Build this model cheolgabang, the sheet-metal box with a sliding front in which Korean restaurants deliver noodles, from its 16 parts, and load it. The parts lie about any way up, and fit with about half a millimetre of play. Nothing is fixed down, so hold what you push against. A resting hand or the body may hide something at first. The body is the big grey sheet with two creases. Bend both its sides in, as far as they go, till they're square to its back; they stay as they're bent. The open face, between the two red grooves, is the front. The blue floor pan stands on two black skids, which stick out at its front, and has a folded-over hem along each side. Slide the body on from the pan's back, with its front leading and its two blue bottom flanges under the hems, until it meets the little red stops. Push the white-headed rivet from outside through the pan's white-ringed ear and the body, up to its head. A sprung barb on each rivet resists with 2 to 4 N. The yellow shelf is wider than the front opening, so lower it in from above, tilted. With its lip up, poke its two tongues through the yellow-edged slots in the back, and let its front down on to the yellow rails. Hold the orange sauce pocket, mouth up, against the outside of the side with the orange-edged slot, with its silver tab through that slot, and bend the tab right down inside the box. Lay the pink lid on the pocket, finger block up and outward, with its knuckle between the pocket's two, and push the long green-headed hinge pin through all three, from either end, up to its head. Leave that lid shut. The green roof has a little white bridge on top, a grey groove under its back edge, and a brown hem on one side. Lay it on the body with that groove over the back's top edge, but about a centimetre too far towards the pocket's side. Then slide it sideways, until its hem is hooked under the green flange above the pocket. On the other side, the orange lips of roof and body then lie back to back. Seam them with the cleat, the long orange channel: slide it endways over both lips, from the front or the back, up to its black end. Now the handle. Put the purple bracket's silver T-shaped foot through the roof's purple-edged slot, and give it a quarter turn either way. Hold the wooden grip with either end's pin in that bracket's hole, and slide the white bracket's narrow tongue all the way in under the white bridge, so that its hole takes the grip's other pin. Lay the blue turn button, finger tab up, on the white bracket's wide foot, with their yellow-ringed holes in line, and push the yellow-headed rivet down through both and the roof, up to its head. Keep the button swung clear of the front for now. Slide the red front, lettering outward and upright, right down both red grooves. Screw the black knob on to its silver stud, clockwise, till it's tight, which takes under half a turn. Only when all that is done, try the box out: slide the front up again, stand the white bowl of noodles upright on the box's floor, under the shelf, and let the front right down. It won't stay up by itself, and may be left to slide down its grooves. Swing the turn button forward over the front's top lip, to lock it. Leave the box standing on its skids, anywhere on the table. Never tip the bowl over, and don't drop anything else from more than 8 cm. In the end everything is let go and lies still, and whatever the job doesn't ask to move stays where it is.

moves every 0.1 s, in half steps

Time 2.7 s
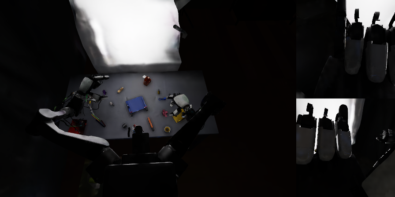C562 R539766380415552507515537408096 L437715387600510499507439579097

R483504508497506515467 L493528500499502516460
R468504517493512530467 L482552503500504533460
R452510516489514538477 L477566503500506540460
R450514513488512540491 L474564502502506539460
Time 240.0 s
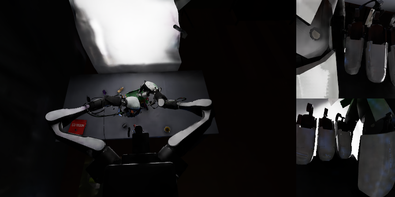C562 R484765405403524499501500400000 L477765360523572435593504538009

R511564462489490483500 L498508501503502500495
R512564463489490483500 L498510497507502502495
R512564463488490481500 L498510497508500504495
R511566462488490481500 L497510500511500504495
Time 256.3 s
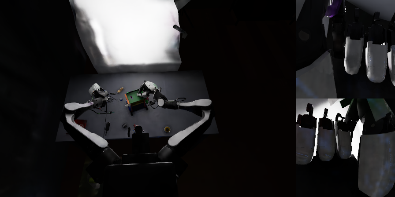C562 R484766406403525500501501400000 L412793426552556564422500563018

R512564460487488483500 L500500500500500500487
R512564460488488481500 L500500500500500500492
R512564460488490481500
R512564460488490481500
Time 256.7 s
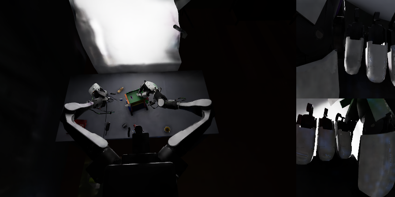C562 R484766406403525500501501400000 L412793426552556564422500563005

R512564460487490483500
R512564460487490483500
R512564460488490481500 L500500500500500500496
R512564460488488481500
R512564460488488481500
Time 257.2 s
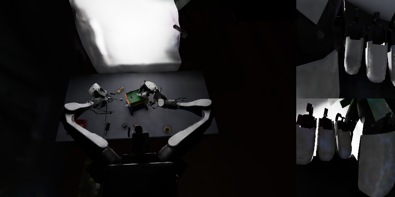C562 R484766406403525500501501400000 L412793426552556564422500563003

R512564460487488483500
R512564460487490483500
R512564460488490481500
R512564460488490481500
R512564460489490483500
R512564460488488484500
R512564460487488483500
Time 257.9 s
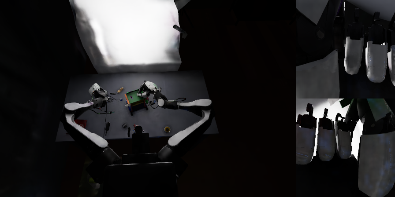C562 R484765406403524499501501400000 L412793426552556564422500563003

R512564460488490481500
R512564460488490481500
R512564460488490481500
R512564460488490481500 L505470496
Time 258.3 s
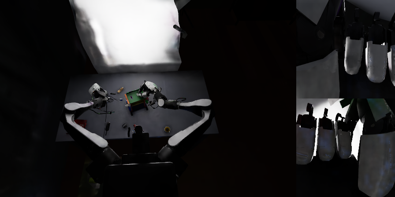C562 R484766406403524500501501400000 L412793426552556564422500563003

R512564460487490483500 L507440492499502498500
R512564460487490483500 L531422479503508490500
R512564460488490481500 L553420464505514486500
R512564460488490481500 L569426452505520484500
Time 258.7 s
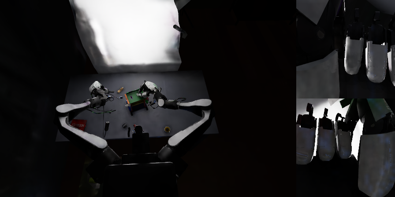C562 R484766406403524500501501400000 L418781423558553562425503567003

R512564460487488483500 L572428453504522482500
R512564460487488483500 L575430450502522483500
R512564460488490481500 L574430451503520480500
R512564460488490481500 L575430450503518480500
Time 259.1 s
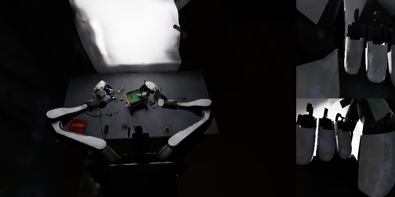C562 R484766406403525500501501400000 L436766413574543552439511579003

R512564460487490483500 L575432450503520480500
R512564460487490483500 L568444458502518483500
R512564460488490481500 L561456464502516486500
R512564460488488481500 L559464468503514488500
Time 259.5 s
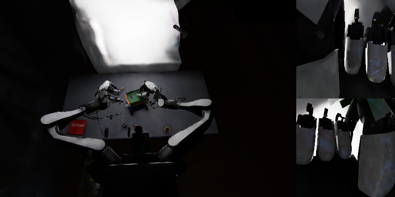C562 R484766406403525500501501400000 L449756405584534543450515585003

R512564460487490483500 L563478470503514488500
R512564460487490483500 L563492474502512489500
R512564460488488481500 L557500479501512492500
R512564460488488481500 L549502482501510494500
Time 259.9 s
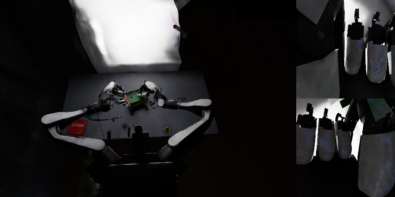C562 R484766406403525500501501400000 L460754401589527537458517589003

R512564460487490483500 L529504488500506497500
R512564460487490483500 L522510493499504498500
R512564460487488483500 L519516495499504498500
R512564460488490481500 L522516496
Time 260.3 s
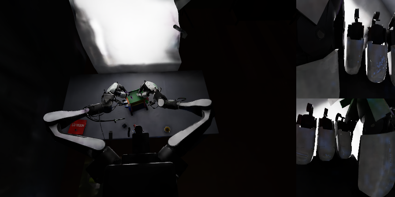C562 R484766406403525500501501400000 L464755400590525534461518590003

R512564460488490481500 L519514495
R512564460487490483500 L515512496502502499500
R512564460487488483500 L513512497
R512564460488488481500 L513514497500502500500
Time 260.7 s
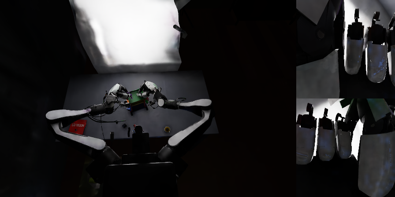C562 R484766406403525500501501400000 L467757399591524533462518591003

R512564460488490481500 L513512497
R512564460487490483500 L509508498
R512564460487490483500 L504504499
R512564460487490483500
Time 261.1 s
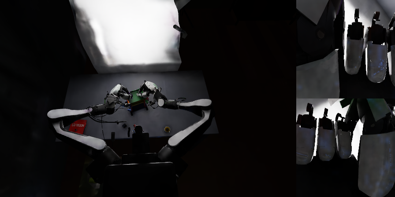C562 R484766406403525500501501400000 L469759399591524532463519591003

R512564460488488481500
R512564460488488481500
R512564460487490483500
R512564460487490483500
R512564460488490481500
R512564460488490481500 L500504500499500498500
R512564460487488483500 L500508497496498498500
R512564460487488483500 L499512498495496496500
R512564460488490481500 L502512499495496496500
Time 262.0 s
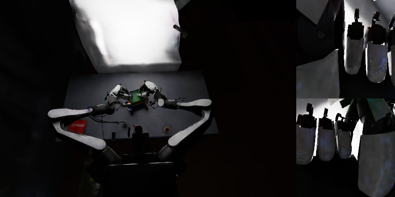C562 R484766406403525500501501400000 L469760399591523534462521590003

R512564460488490481500 L502512499496496498500
R512564460487490483500 L502510499496496498500
R512564460488488484500 L497506500
R512564460488488481500 L492504503
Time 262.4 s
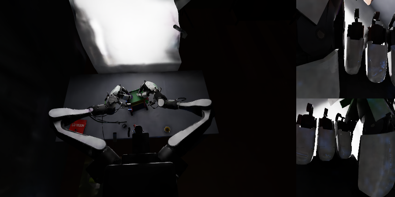C562 R484766406403524499501501400000 L468761399591523535460523589003

R512564460488490481500 L489502506
R512564460488490481500 L488502504
R512564460487490483500 L496502498502502509500
R512564460487490483500 L504504495502502516500
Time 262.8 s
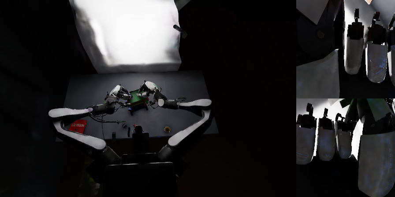C562 R484766406403525500501501400000 L468761399591525534461522589003

R512564460488490481500 L506504495501500514500
R512564460488490481500 L506504495499500516500
R512564460488490481500 L506504495502502519500
R512564460487488483500 L506504498501502522500
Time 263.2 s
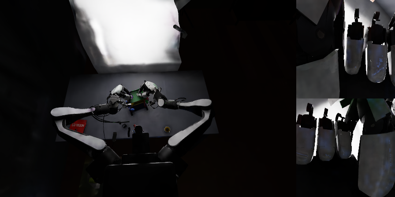C562 R484766406403525500501501400000 L469762399587535533459515590003

R512564460487488483500 L506504498501502522500
R512564460488490481500 L508504497501500522500
R512564460488490481500 L509506496501502522500
R512564460487490483500 L506508498502500519500
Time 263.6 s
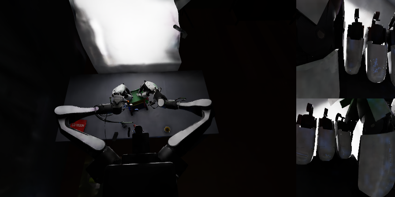C562 R484766406403525500501501400000 L470762399582546534458507591003

R512564460487490483500 L503510500501500517500
R512564460488490481500 L504510499499500516500
R512564460488488481500 L506510498498500514500
R512564460488488481500 L503508498497498510500
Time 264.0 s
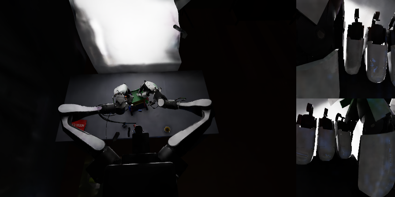C562 R484766406403525500501501400000 L471763399577554534458502591003

R512564460488490481500 L502506499
R512564460487490483500 L500506497
R512564460488490484500 L500506497
R512564460488488484500 L500506497
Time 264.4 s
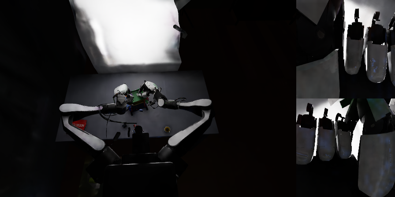C562 R484766406403524500501501400000 L471763399576555535457502590003

R512564460488488481500 L499506498
R512564460488490481500 L499506498
R512564460488490481500 L498504497
R512564460488490481500 L498504497499514498500
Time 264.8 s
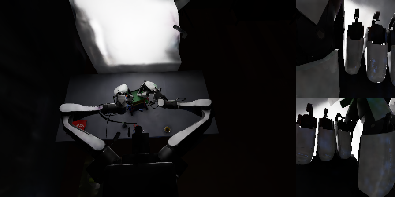C562 R484766406403524500501501400000 L471763399576555534458502591003

R512564460488490481500 L497502500500528497500
R512564460487490483500 L499502498500536497500
R512564460487490483500 L496502498500538497500
R512564460488490481500 L496502498500538497500
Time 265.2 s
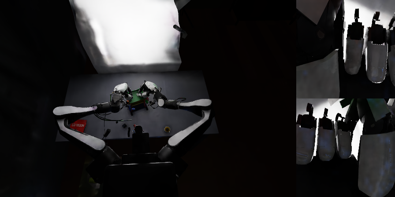C562 R484766406403524500501501400000 L471763399583553516480502598003

R512564460488488481500 L496502498498538497500
R512564460488488481500 L496502498499538498500
R512564460487490483500 L495502496499538498500
R512564460487490483500 L496502495500540500500
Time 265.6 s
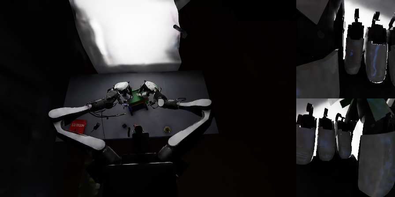C562 R484766406403525500501501400000 L471763399585552496503502600003

R512564460487490483500 L496504498500538500500
R512564460488490481500 L499504498498538501500
R512564460488490481500 L500504497500540503500
R512564460487488483500 L502502496499538498500
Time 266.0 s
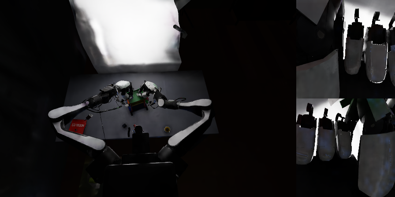C562 R484766406403525500500501400000 L471763398580552471533502594003

R512564460487488483500 L502502499498536497500
R512564460488490481500 L500504500497538502500
R512564460488490481500 L497508500503544510500
R512564460488490481500 L496508501504550512500
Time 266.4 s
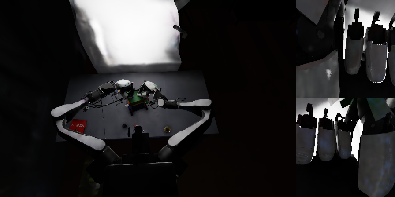C562 R484766406403525500501501400000 L471763398572550452554503584003

R512564460487488483500 L498506501503546508500
R512564460487488483500 L500504500502540503500
R512564460488490481500 L500504500501540502500
R512564460488490481500 L500504500501540502500
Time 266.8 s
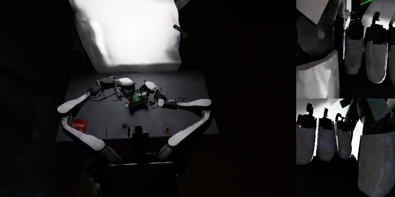C562 R484766406403525500501501400000 L471763398556551435575503566003

R512564460487490483500 L500504500501540502500
R512564460487490483500 L502504499501538502500
R512564460488490481500 L502504499502534503500
R512564460488488481500 L503504500501528504500
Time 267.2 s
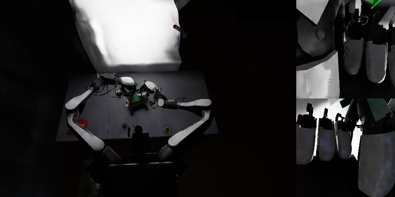C562 R484766406403525500501501400000 L471763398540551424588503548003

R512564460487488483500 L501504502501522504500
R512564460487490483500 L500504500501512502500
R512564460488490481500 L500504500501506502500
R512564460488490481500 L500504500
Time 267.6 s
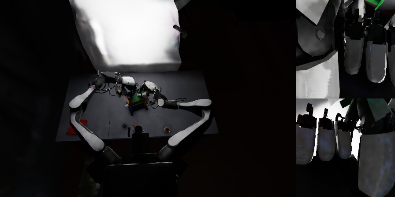C562 R484766406403525500501501400000 L471763398534551421591503541003

R512564460488490481500 L500504500
R512564460487490483500 L500504497
R512564460487488483500 L500504497
R512564460488488481500 L498504501
R512564460488490481500 L497504502
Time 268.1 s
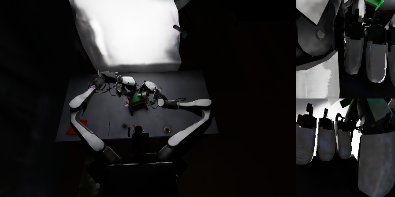C562 R484766406403525500501501400000 L471763398534551421591503541003

R512564460488490481500 L498504501
R512564460487490483500
R512564460487488483500
R512564460488488481500
R512564460488490481500
R512564460488490484500 L500500497
R511562459488488484500 L501498494500500500500
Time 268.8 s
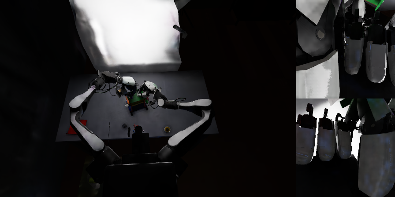C562 R484766406403525500501501400000 L471763398533551421591503541003

R511564459487488483500 L501498494
R510564460487490483500 L502498493499500498500
R510564460487490483500 L501498494499500498524
R511562459487490483500 L499502496498500501524
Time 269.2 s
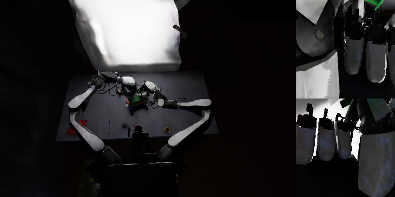C562 R484766406403524500501501400000 L470764398533553422591504541007

R511562459487488483500 L499500496498502501517
R511564459487488483500 L505486496498500497511
R509542473492492486500 L506458495498500494507
R508520484497496492500 L505432496498500494506
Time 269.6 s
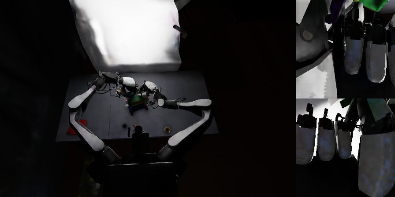C562 R484766406403524500501500400000 L470764397531554422591507540017

R507498492499498496500 L504400499498500494505
R506476501500500497500 L502384499
R521454494500494493540 L495386504502492496521
R537434486499486488540 L492394509502484496521
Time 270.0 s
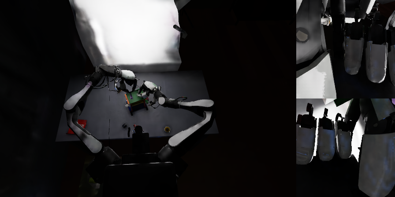C562 R485762403405529493507497400011 L471743398534553422590506544025

R564442489499482483539 L483440513502474499517
R580460489500480480526 L479480519503468500511
R568480491499486483516 L481500512500474500507
R571484494501484484510 L483504511500476500506
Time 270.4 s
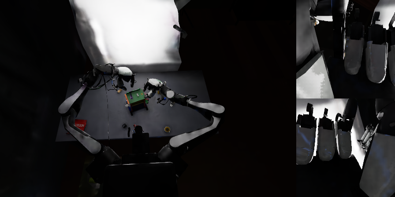C562 R495756400410539481519495402036 L468739401545556430581507558034

R576484497503480485507 L484510512499472498505
R573488500505482484506 L484510509499474498500
R580496512508484484505 L483512511499474498500
R584504514508480484505 L484514512500474500500
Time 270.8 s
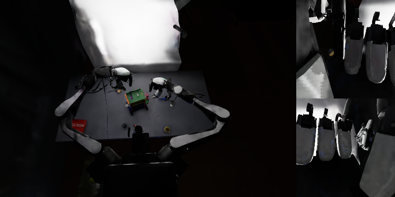C562 R508754399421551466536494407039 L465743405556557441568508573035

R578500513501482492500 L486516511500474500500
R576506517499484496500 L486516511502474499500
R583524523506480488500 L486518511500474497500
R578528523503480488500 L486518511499474498500
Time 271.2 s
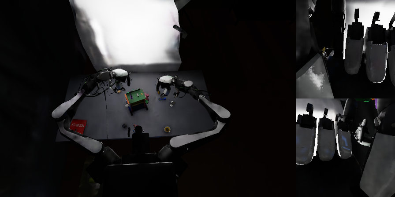C562 R523756401429556456549493413039 L462748408565559452554508584035

R571538521503480488500 L484518512500472500500
R565548519506478488500 L486516511501474502500
R563552517506478491500 L484518512501476502500
R541534511502488493500 L489510508500484500500
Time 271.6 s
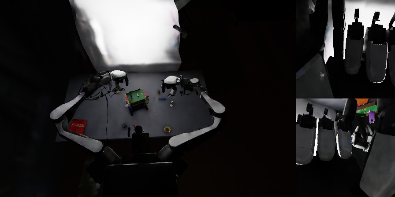C562 R534763404440561448561493421039 L460752410571560463540509591035

R536540505504488495500 L489510508500484500500
R540554500509482496500 L490514507499478498500
R549568498510478493500 L486520511501476502500
R536546501505488494500 L485514507502486506500
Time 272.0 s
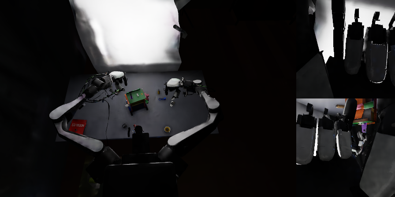C562 R542773404449566444571495430039 L458756413575561475526509596035

R531544494508490497500 L486514508502486506500
R537554486514484499500 L490518510498478501500
R549568478513482497500 L487524513501478504500
R535548486508490497500 L486518508502486506500
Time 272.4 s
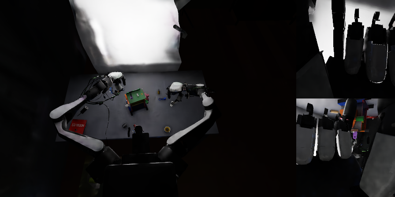C562 R548782401455570444578500438039 L456759415577562486512508599035

R514524495 L486522511502480506500
R504506502 L483528518500466503500
R505504504 L474538522501462512500
R508504504 L475538524500460510500
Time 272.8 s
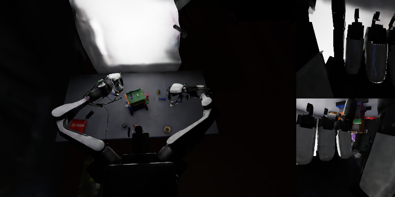C562 R548783400455570444579501438039 L452765419576565503490507599035

R508504504 L477538525500460507500
R507504502 L475538527502458506500
R504502502 L479538526501458504500
L479538526501458504500
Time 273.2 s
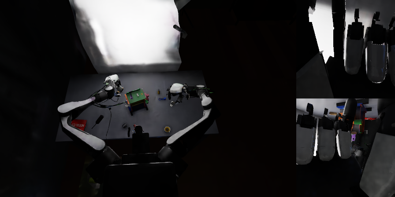C562 R549783401456571445579501438039 L448773423570568523465504594035

L483536523500456503500
L484538522500456503500
L487536520500460503500
L491532517498466501500
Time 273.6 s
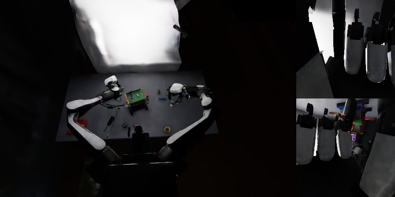C562 R549783401456571445579501438039 L444780428559570540442501582035

L494526512499472498500
L498516507500482497500
L498512504499484498500
L494510505499482498500
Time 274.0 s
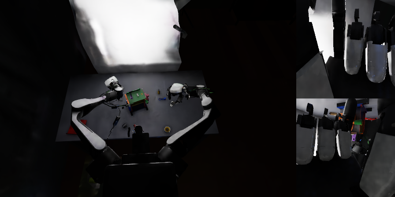C562 R549784401456571445578501438040 L443783430553571547434500575035

L493510508500482497500
L495512506500482497500
L494514505499482498500
L494512505499482498500
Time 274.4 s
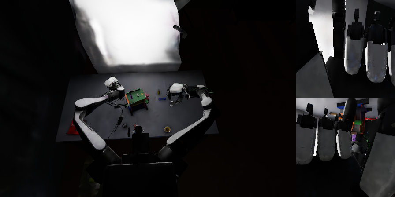C562 R549783401456571445578501438040 L442785431548571552428498569035

L497508502499486496500
L500504500499492496500
L499500498499494496500
L497498500499494496500
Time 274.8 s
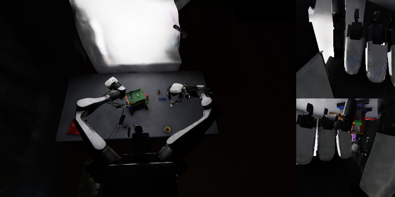C562 R549783401456571445578501438040 L442786432547571553426499567035

L496498498499494496500
L496498498499494496500
hold
hold
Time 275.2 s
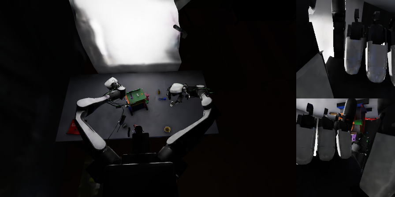C562 R549783401456571445578501438040 L442787431547571553425500566035

hold
hold
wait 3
R500522500 L501520502
R500540500 L501538502
